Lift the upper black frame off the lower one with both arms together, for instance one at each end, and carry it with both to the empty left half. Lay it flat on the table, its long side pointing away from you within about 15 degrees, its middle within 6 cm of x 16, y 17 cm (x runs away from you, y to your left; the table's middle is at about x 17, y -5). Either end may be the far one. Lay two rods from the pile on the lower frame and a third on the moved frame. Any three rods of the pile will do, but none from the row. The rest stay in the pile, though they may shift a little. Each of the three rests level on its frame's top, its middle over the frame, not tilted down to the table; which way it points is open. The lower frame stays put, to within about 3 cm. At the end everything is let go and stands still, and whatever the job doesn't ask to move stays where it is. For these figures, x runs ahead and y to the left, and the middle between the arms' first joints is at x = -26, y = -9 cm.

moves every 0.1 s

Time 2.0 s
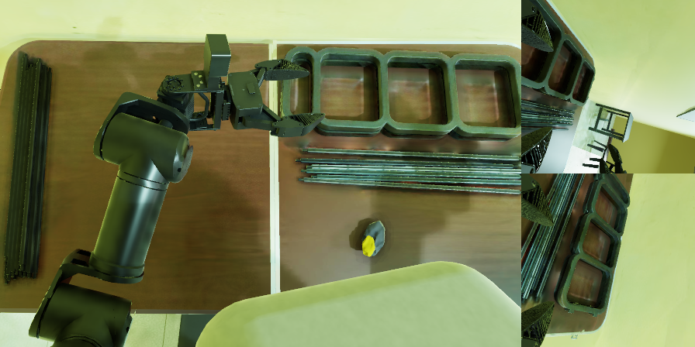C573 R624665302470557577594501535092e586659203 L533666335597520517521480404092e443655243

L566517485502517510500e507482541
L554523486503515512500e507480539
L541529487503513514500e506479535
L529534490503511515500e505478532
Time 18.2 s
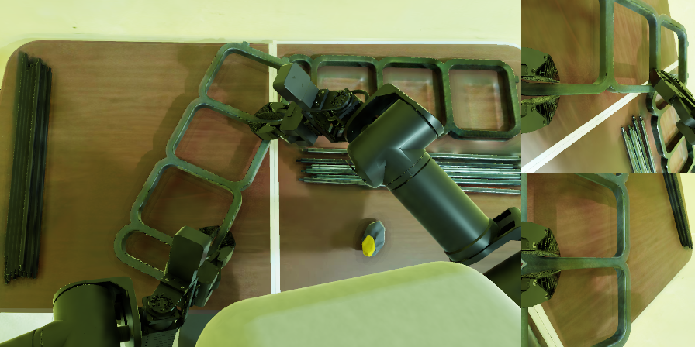C573 R495703338435571529540499592016e585644252 L483703281529571564592499460016e390627208

R485502500500496500490 L492503498501496501490
R485503499500496500490e495492512 L493503498501496500490
R489503499499497499490e498492511 L495503497
R490502499500497499490 L495502498500498500490
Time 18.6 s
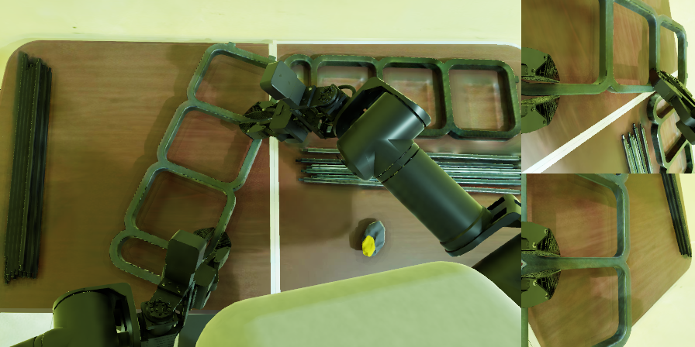C573 R490703338434571525535500594016e582642256 L481703280525570566594499465016e390627206

R487502499500496500490 L493502498500497501490
R485503499500496500490 L493503498499496501490
R485502499500496499490 L493502498500496500490
R485502499500496499490 L493502498500496500490
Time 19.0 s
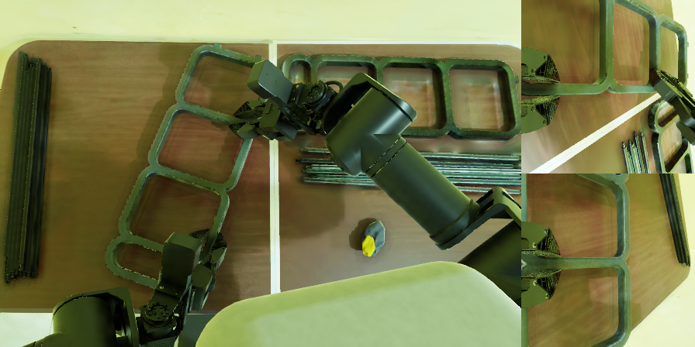C573 R484704338433571522530499595016e578640258 L478704280522571567595499470016e390626205

R485502500500496500490 L493502499500497501490
R487503500500496500490e493491511 L494502499500497501490
R489503499500497499490e495490510 L495503498500497500490
R492504499500497499490 L497505498
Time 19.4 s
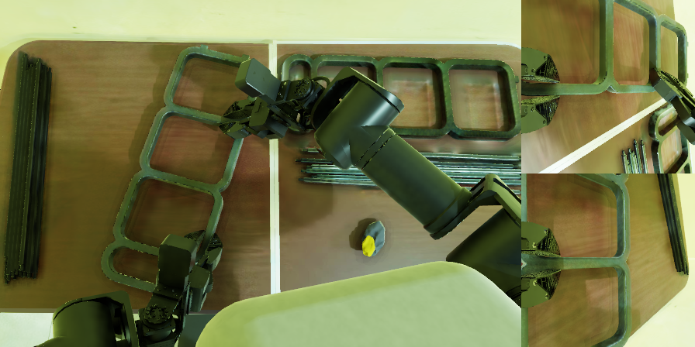C573 R479704338432571519526499597016e575637262 L476704279518571568597500474016e391626204

R493506500 L496506499500499500490
R495508499 L497507499500499500490
R495507499500498500490 L498507499500498501490
R495506499 L498506499
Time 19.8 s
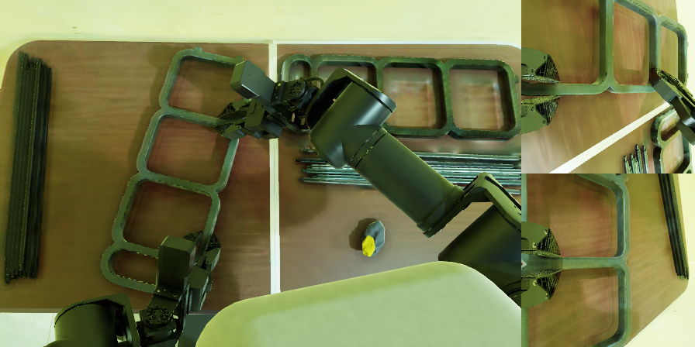C573 R477707338431570517524500597016e572637263 L475707279517571569597500477016e391627202

R496506499e496494506 L498506499
R496505500500499499490e497493507 L498505499
R497505499 L499505499500499500490
R496504499 L499504499
